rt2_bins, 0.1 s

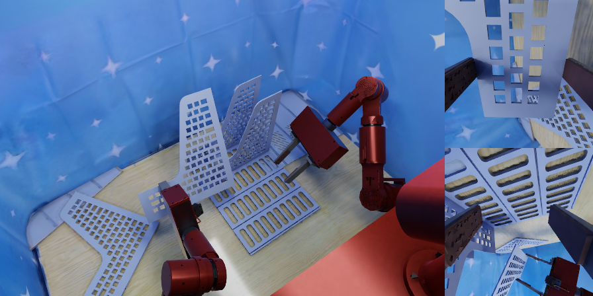R 372 -182 100, 7 64 -77, -96 26 13, 66. L 437 139 135, 84 -5 -53, -53 6 -85, 86. Camera 43 229 852, 51 -32 -79, -53 -85 0

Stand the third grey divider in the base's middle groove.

0 128 128 128 128 128 128 77 126 115 127 130 113 120 77
